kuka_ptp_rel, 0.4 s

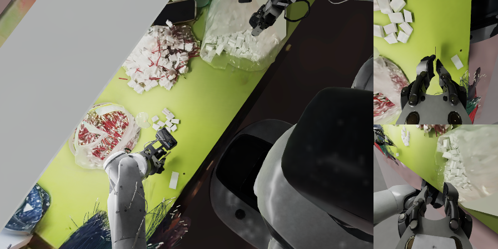R joints -112 -15 106 -102 16 -16 66, 318 -341 151, 15 63 -76, 28 -77 -58, 35. L joints 11 -47 14 -84 43 -55 -28, 350 175 48, -23 -30 -93, -95 26 15, 1. Camera 296 98 1210, 4 -6 -100, -84 -54 0

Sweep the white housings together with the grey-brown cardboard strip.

R: GRIP(36.3)
L: PTP_REL {A1 -3.11, A2 -2.05, A3 6.99, A4 7.73, A5 -20.30, A6 -1.32, A7 -6.64}
L: GRIP(0.0)
